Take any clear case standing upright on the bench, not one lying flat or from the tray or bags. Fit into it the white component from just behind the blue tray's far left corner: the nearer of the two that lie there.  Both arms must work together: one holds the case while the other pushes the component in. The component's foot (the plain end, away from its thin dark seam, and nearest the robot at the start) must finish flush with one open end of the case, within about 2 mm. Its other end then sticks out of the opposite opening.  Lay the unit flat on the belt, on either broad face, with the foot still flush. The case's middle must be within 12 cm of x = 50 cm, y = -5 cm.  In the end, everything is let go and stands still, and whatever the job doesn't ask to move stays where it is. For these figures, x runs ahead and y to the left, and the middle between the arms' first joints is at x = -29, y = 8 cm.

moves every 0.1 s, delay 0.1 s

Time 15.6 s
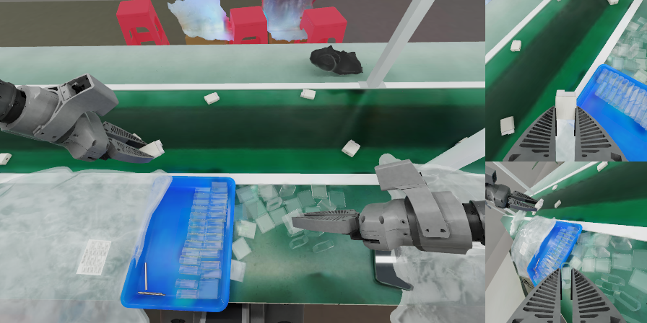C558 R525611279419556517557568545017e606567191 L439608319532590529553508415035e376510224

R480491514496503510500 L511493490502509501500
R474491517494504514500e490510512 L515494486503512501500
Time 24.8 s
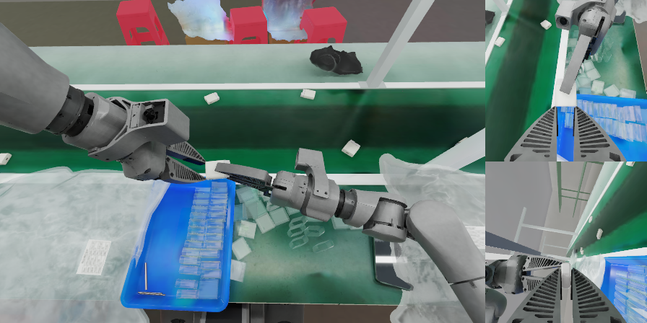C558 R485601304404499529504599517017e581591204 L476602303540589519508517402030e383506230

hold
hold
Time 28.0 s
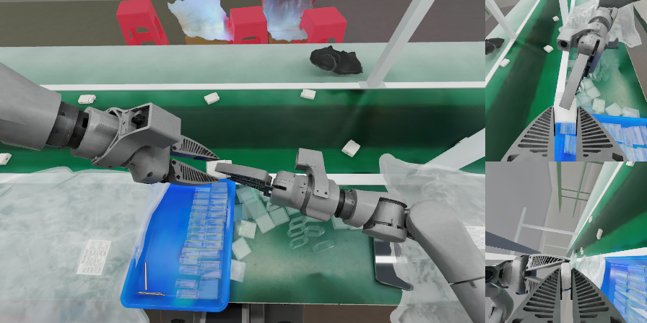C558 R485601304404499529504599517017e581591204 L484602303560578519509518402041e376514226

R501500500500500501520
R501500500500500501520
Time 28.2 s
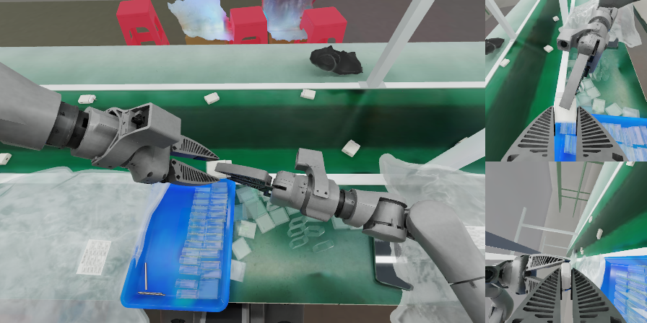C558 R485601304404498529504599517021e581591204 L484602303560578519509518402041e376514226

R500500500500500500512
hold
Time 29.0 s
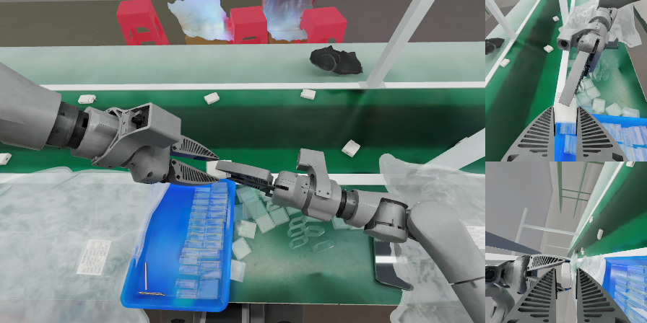C558 R487601304404498530503599517036e582590204 L484602303560578519509518402041e376514226

R530497501
R535495500 L502500506500499500500
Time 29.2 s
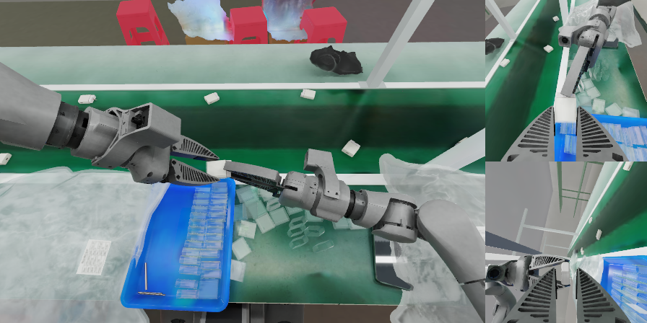C558 R492601304404498529503599516036e583589204 L484602303560578519509518402041e377514226

R537494499 L504500512500498500500
R530495499 L504500511499497500500
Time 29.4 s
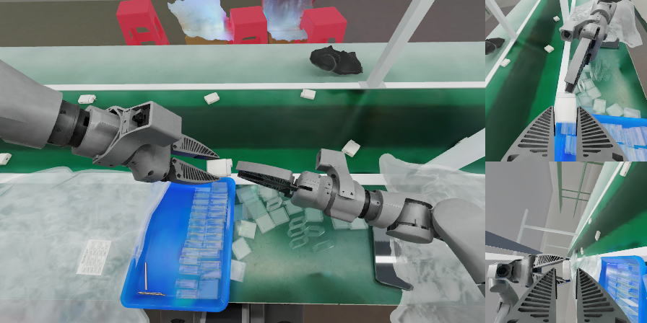C558 R498600303404498529503599516036e586587204 L484602305560578520509518402041e377514227

R527494497 L506503517499494500500
R529493495 L509504525499492500500
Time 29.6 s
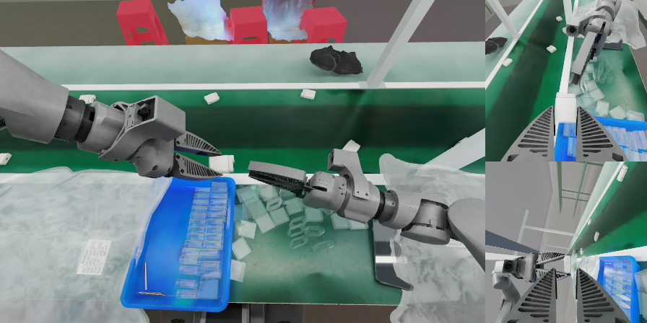C558 R504600302404498529503599516036e588585203 L485601307560578521512517402041e379514229

R525494495 L512508530497489500500
R519495495 L513510532497486499500
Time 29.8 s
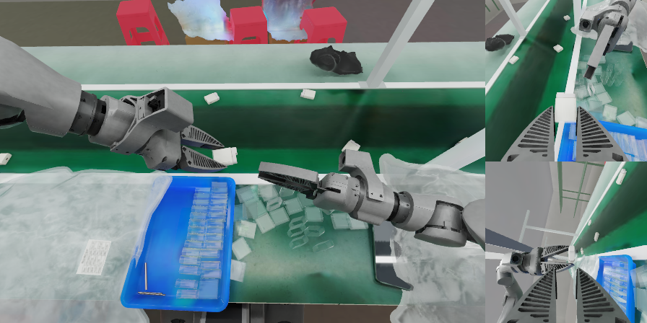C558 R509598301404498529503599517036e590583203 L487602313558577524519516403041e382515232

R512497496e511490496 L510509523498489500500e516511515
R506500497e509491498 L510513521497488500500
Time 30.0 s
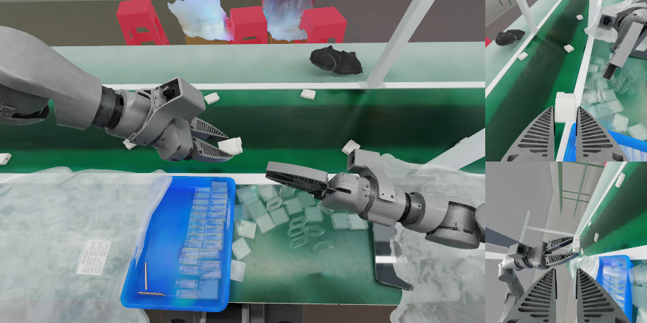C558 R512598300404498529503599516036e592582202 L490603320557577529528514405041e386516235

R504496502 L512518526495484500500
R501494502 L509515516496489500500
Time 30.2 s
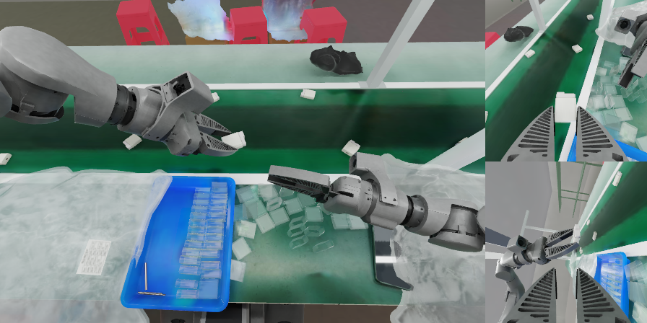C558 R514599299404499529504599516036e593581201 L492605325554577533538512408041e389518238

R500497501 L510515515497489500500
R500498501 L511518523497484500500
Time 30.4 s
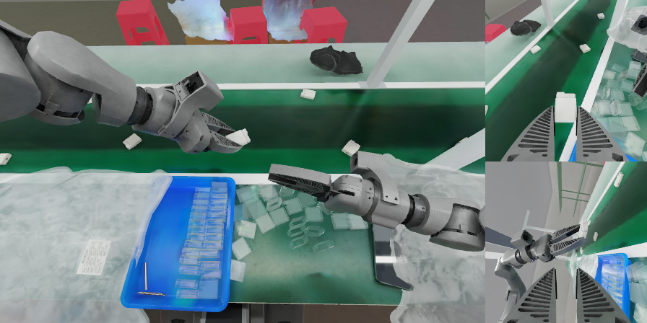C558 R514598300404498529503599516036e594580201 L494607329552578535545510411041e394520241

L514524523496482500500
L515526520495482500500
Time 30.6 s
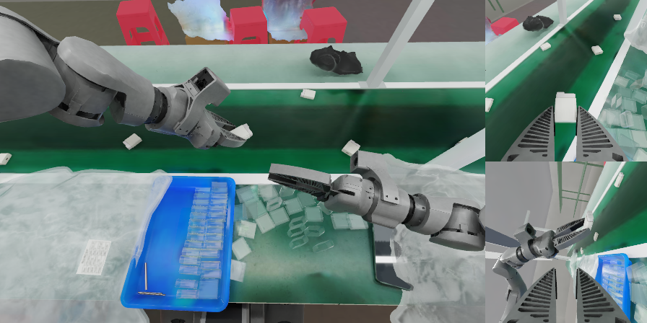C558 R514598300404498529503599517036e594580201 L496610335547578540557508418041e399523244

Re504494501 L514529519495482500500
Re505494501 L515531518495482499500e536526511
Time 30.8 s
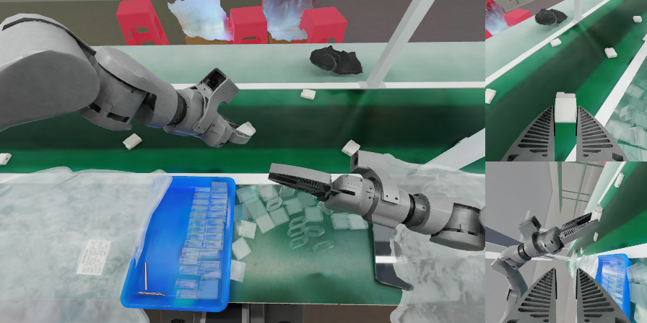C558 R513598300404498529503599516036e594580201 L499614340542579544567506426041e405527247

R502496502 L510522508497490500500e523518506
L510526504497491500500
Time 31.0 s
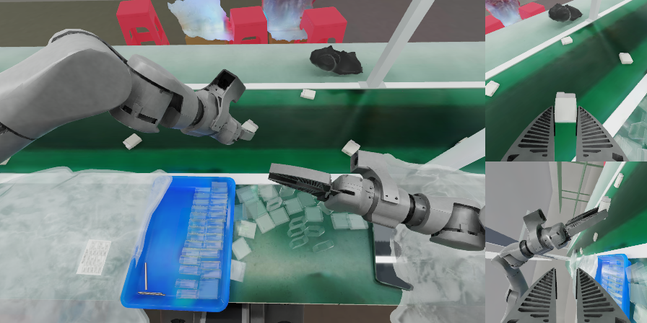C558 R514597300404499530504599517036e595579201 L501619344537580547575503434041e412531248

L509529512497487500500
L510523508497490499500
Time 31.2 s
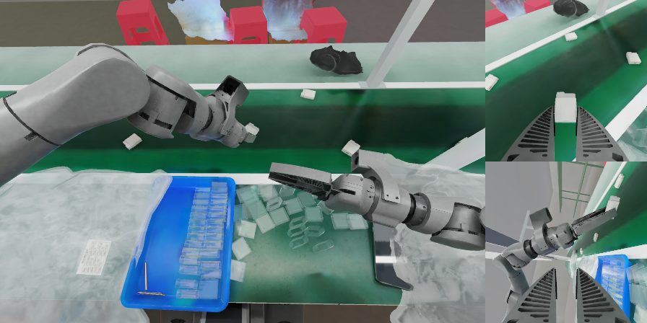C558 R514597300405498530504598517036e595579201 L502624346533581549580503441041e416534249

L511523505498494499500
L508526509499495500500
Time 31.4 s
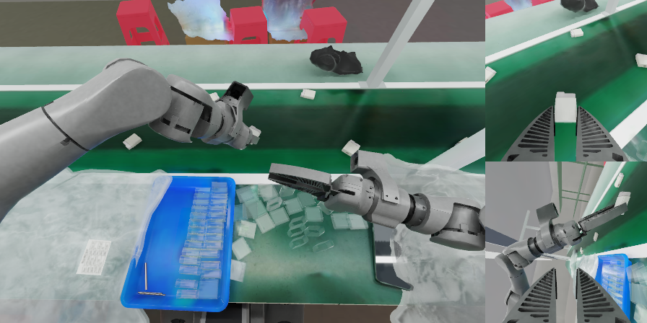C558 R514597300404498529503599517036e595579201 L504628347531581549584501446041e421536250

L505521506499497501500
L504517503
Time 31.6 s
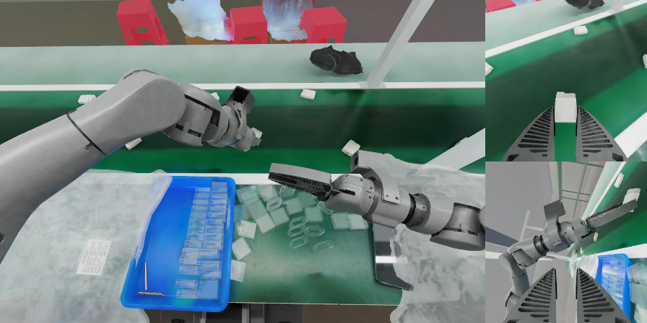C558 R514597300404498529503599517036e595579201 L505633349530582549586500449041e426538250

L502518504
Re504495501 L501516503
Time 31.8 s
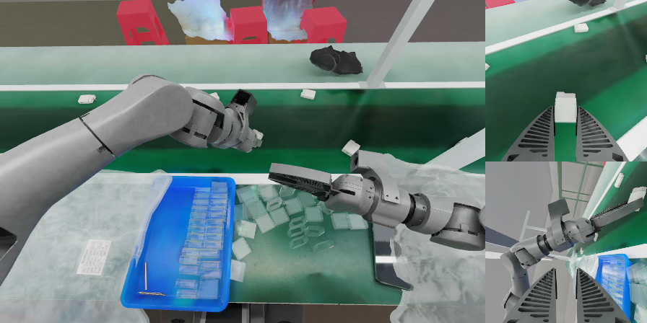C558 R514597300404498529503599517036e595579201 L506636350530582549586500449041e428538250

Re504494501 L501513502
R502498502 L500512501
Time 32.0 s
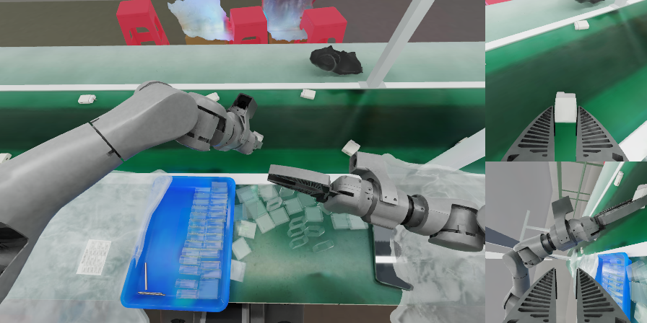C558 R513598300404498529503599516036e595578201 L507639350530582549586499449041e430539250

L499511501e503508499
L499507501
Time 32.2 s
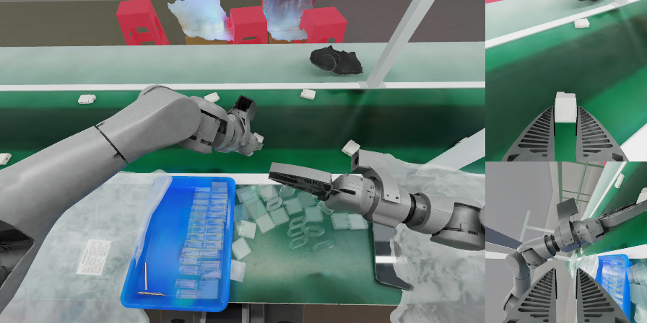C558 R514597300404498530503598517036e596578201 L507640351529582549586500449041e431540250

L500508497
L499507499
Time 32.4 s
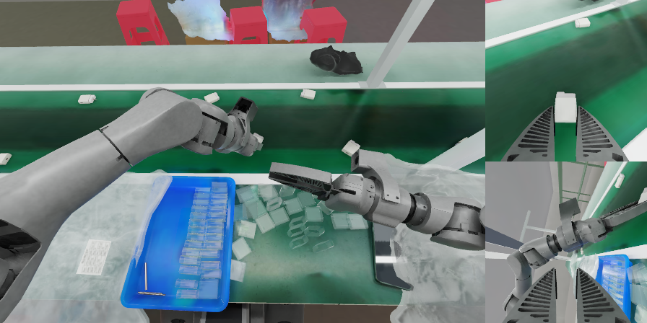C558 R514597300404498529503599517036e596578201 L507642351529582549586500449041e432541249

L498507500
L499506500
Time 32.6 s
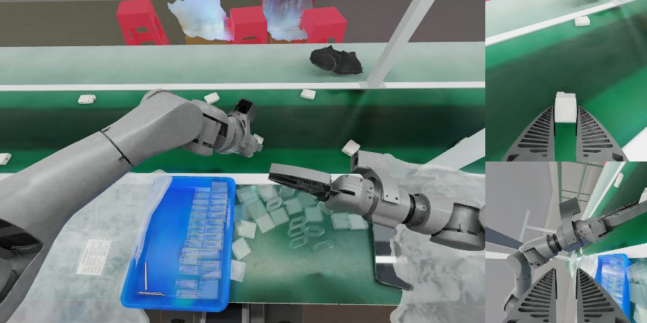C558 R514598300404498529504599517036e596577201 L507642351530582549586499449041e432541249

L498506500
L498506500
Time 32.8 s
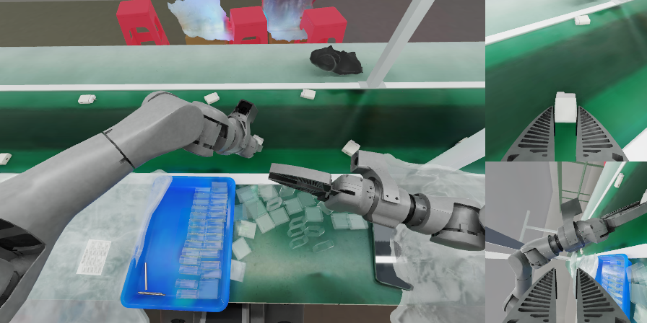C558 R514597300404498530503599517036e596577201 L507643351530582549586499449041e433542249

L498505500
L499504501
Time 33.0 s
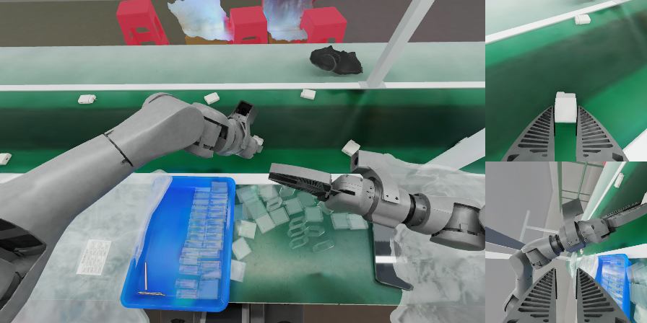C558 R514597300404498530503599517036e596577201 L507644350530582549586499449041e433542249

L498502501
L498501501
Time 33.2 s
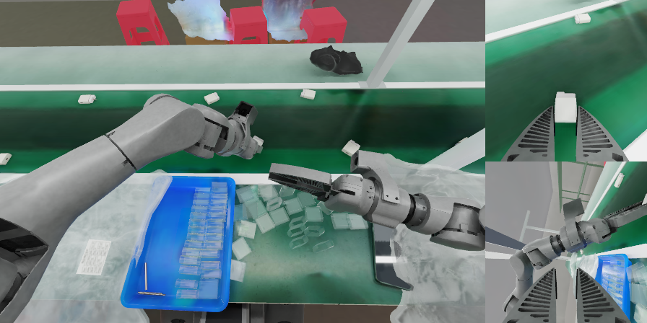C558 R514597300404498530503599517036e596577201 L507645350530582549586499449041e433542249

hold
hold
hold
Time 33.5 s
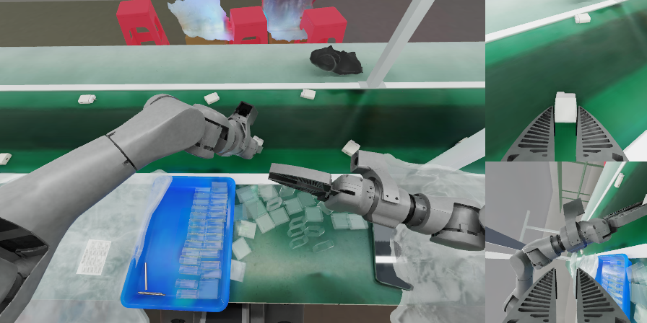C558 R514597300404498529503599517036e596577201 L507645351529582549586500449041e433542249

hold
hold
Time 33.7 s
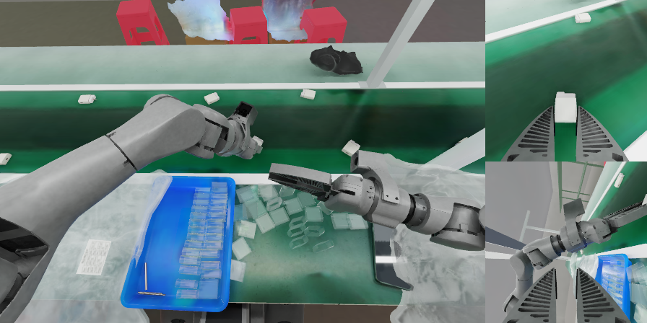C558 R514597300404498529503599517036e596577201 L507645351529582549586500449041e433542249

L500500500500500500515
L500500500500500500515
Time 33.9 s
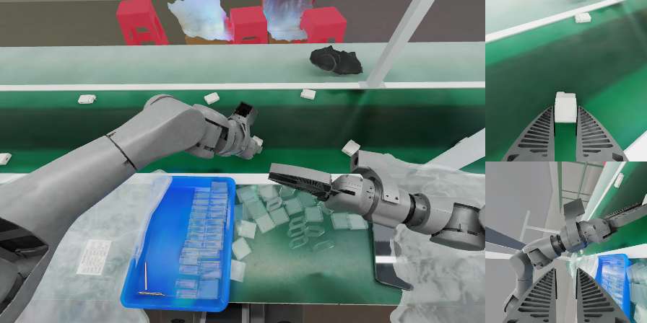C558 R514597300404498529503599517036e596577201 L507645351529582549586500449043e433542249

L500500500500500500510
hold
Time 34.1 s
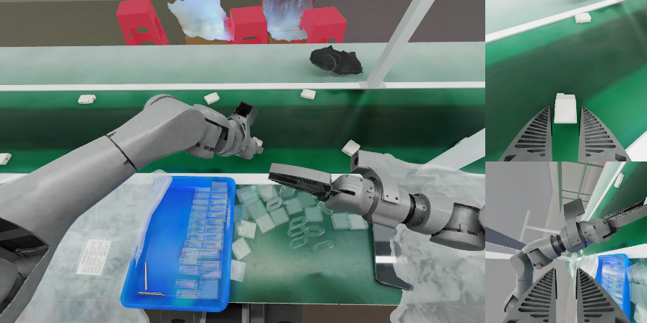C558 R514597300404498529503599517036e596577201 L507645351529582549586500449053e433542249

hold
hold
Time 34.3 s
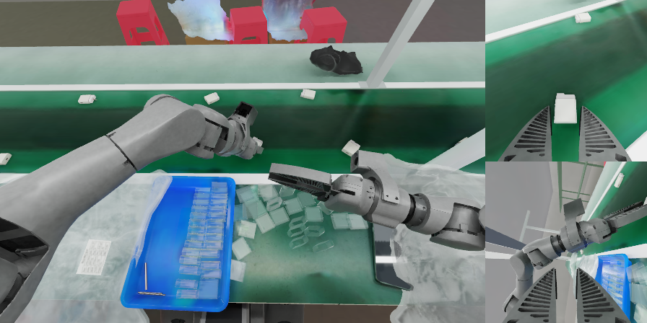C558 R514597300404498529503599517036e596577201 L507645351529582549586500449054e433542249

hold
L500492499
L499485498
L498476494
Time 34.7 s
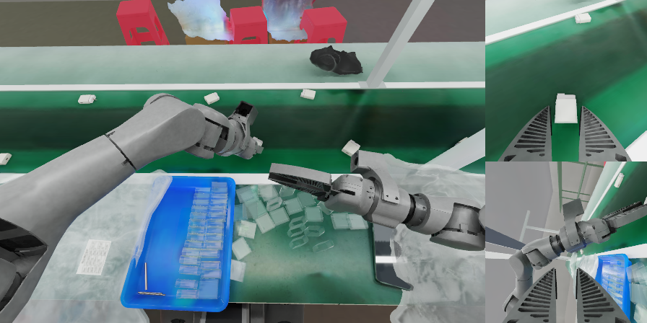C558 R514597300404498529503599517036e596577201 L506643351529582549586501449054e432542249

L496471491
L492468487
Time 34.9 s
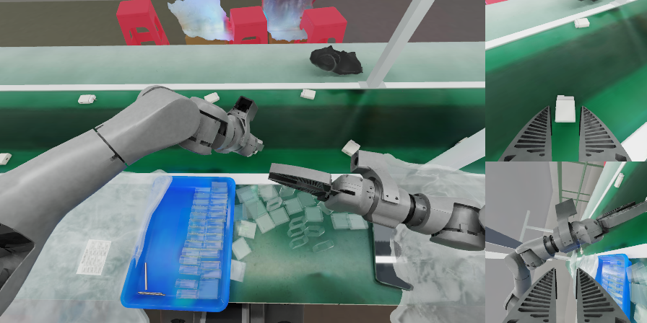C558 R514597300404498529503599517036e596577201 L506638349529582549586501449054e428541250

L489467483
L489474483
